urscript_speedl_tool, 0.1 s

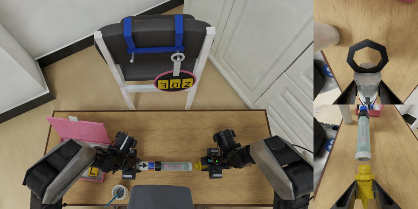R 169 902 128, -43 90 0, 0 0 100, 27. L -90 889 126, 41 91 3, 1 -4 100, 32. Camera 1276, -2 91 41, 100 2 0

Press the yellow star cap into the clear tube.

speedl(in_tool([0.033, -0.010, 0.024, 0.01, 0.12, -0.04]), a=5) # right
rq_move(227) # right
speedl(in_tool([0.000, 0.000, 0.000, 0.00, 0.00, 0.00]), a=5) # left
rq_move(205) # left
